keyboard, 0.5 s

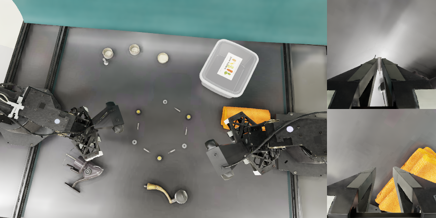R 207 603 59, 0 100 0, -44 0 90, 19. L -233 678 91, -1 100 0, 39 1 -92, 3. Camera 722, -1 96 26, 100 1 0

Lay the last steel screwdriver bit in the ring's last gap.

L> d61 w36 x3
